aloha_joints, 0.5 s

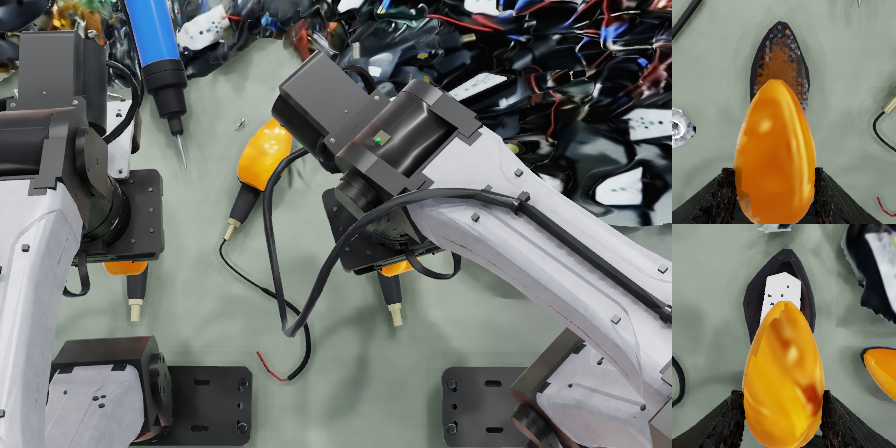R joints 46 78 51 -64 0 28, 140 -38 88, -2 -1 -100, 29 -96 0, 40. L joints 3 61 41 -70 0 -1, 140 193 89, -1 0 -100, 7 -100 0, 40. Camera -10 2 882, 20 1 -98, 0 -100 -1
[0.058, 1.064, 0.708, -1.218, -0.002, -0.025, 0.42, 0.798, 1.355, 0.889, -1.125, -0.007, 0.496, 0.42]

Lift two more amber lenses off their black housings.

[0.070, 1.042, 0.734, -1.262, 0.007, -0.013, 0.37, 0.809, 1.338, 0.918, -1.161, -0.004, 0.513, 0.38]
